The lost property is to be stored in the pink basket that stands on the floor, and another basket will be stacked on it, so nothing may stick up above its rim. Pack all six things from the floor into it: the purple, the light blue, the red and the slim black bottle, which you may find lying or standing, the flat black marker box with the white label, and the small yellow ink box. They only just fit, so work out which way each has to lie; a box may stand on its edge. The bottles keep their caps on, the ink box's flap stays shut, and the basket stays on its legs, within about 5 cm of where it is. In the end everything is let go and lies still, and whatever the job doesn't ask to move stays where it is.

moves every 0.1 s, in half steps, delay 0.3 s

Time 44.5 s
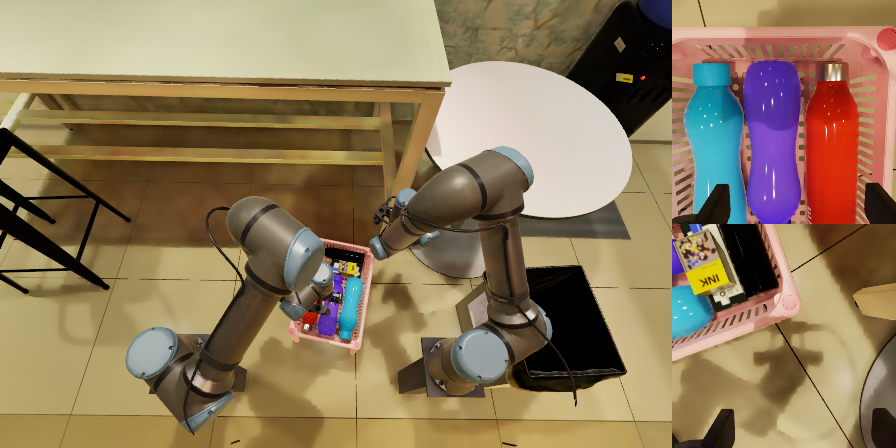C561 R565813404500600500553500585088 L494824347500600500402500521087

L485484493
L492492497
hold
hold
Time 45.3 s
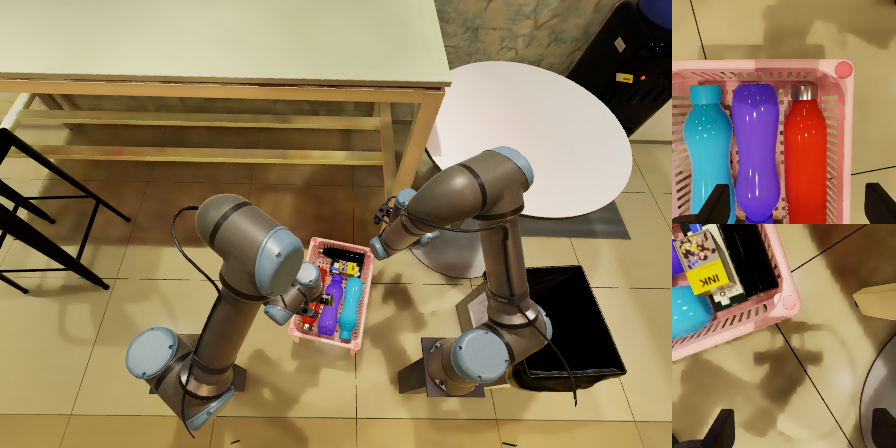C561 R565813404500600500553500585088 L486812342500600500402500521087

hold
hold
hold
hold
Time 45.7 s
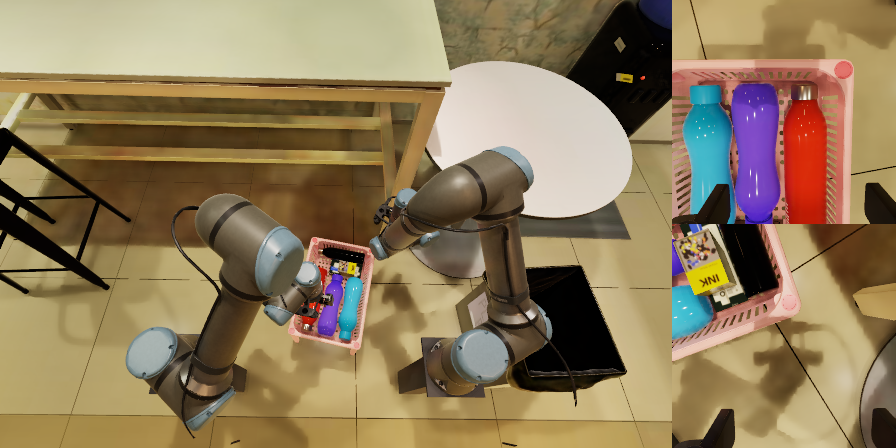C561 R565813404500600500553500585088 L486812342500600500402500521087

hold
hold
hold
hold
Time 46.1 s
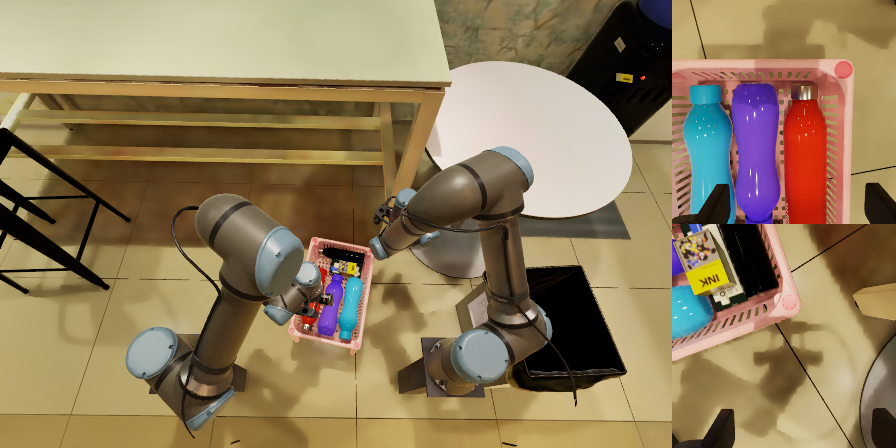C561 R565813404500600500553500585088 L486812342500600500402500521087

done
